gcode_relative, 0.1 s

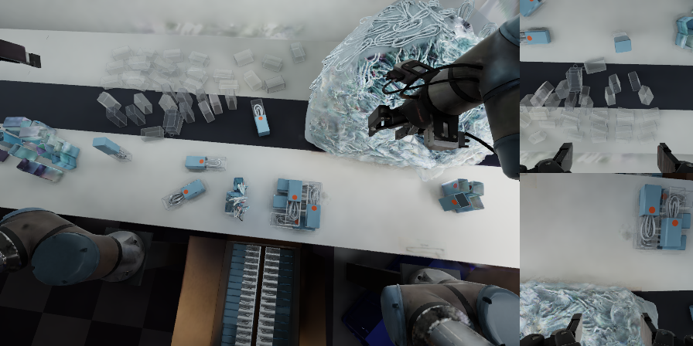R 374 -249 253, 11 14 -98, 0 99 14, 62. L 379 535 420, 48 0 -88, 0 100 0, 87. Camera 84 -8 754, 30 9 -95, 12 -99 -6

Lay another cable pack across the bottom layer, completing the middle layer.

T1 G91 G1 X-0.1 Y0.3 Z-0.3 A0.0 B0.0 C0.0 S62.6
T2 G91 G1 X0.0 Y0.0 Z0.0 A0.0 B0.0 C0.0 S87.5
